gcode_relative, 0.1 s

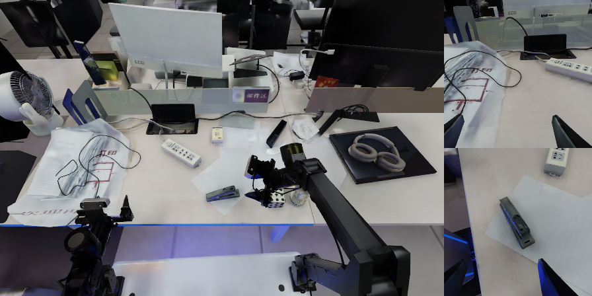R 257 -160 151, 21 69 -70, 94 -35 -6, 69. L 245 311 132, 99 4 -15, 2 -100 -8, 88. Camera -79 -62 794, 62 -1 -79, -5 -100 -2

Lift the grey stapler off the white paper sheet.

T1 G91 G1 X10.6 Y2.6 Z-16.5 A0.4 B-0.1 C5.8 S67.9
